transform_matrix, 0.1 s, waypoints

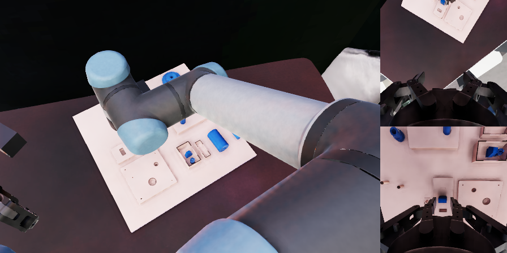R 525 67 51, 0 1 -100, -95 -32 0, 33. L 328 248 289, -3 0 -100, -68 -74 2, 85. Camera 154 2 753, 47 -11 -88, -23 -97 0
right matrix: 0.321 -0.947 -0.002 0.525 -0.947 -0.321 0.006 0.067 -0.006 0.000 -1.000 0.051; gripper: 0.033
left matrix: 0.736 -0.677 -0.028 0.328 -0.677 -0.736 0.004 0.248 -0.023 0.016 -1.000 0.289; gripper: 0.085

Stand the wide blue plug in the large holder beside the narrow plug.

right matrix: 0.330 -0.944 0.000 0.526 -0.944 -0.330 0.007 0.067 -0.006 -0.002 -1.000 0.046
left matrix: 0.736 -0.677 -0.028 0.328 -0.677 -0.736 0.004 0.248 -0.024 0.016 -1.000 0.289
